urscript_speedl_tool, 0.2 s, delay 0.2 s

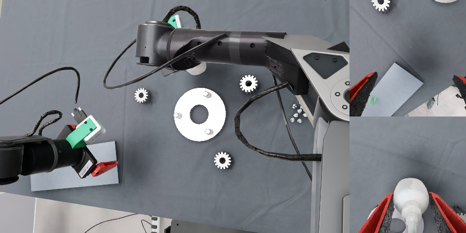R -201 625 187, -5 98 19, 96 0 27, 45. L -403 551 -15, 10 99 7, 70 -2 -72, 98. Camera 703, -36 93 9, 93 36 0

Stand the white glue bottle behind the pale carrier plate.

speedl(in_tool([-0.003, 0.002, 0.037, 0.00, 0.00, 0.00]), a=5) # right
rq_move(192) # right
speedl(in_tool([0.000, 0.000, 0.000, 0.00, 0.00, 0.00]), a=5) # left
rq_move(0) # left
